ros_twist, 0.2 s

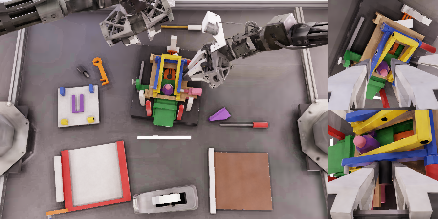R 160 -68 68, -21 81 -55, 86 -12 -50, 13. L 207 50 182, 10 -15 -98, 34 -92 18, 22. Camera -161 14 798, 30 -2 -96, -1 -100 1

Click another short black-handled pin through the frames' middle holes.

right_twist: {linear: {x: 0.000, y: 0.000, z: 0.000}, angular: {x: 0.00, y: 0.00, z: 0.00}}
right_gripper: {position: 0.000}
left_twist: {linear: {x: 0.004, y: 0.056, z: -0.001}, angular: {x: 0.05, y: -0.01, z: -0.72}}
left_gripper: {position: 0.022}
